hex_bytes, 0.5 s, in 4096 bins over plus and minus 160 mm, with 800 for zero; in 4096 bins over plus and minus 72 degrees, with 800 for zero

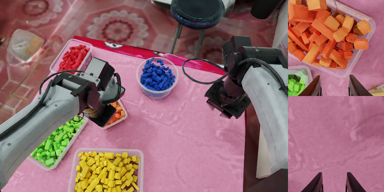R 223 557 236, 5 100 2, 74 -2 -68, 28. L -135 608 241, 2 99 17, 81 9 -58, 32. Camera 702, 0 89 45, 100 0 0

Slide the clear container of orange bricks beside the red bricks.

7EA7F08088067F27FEB668688C48C17CA836977A97
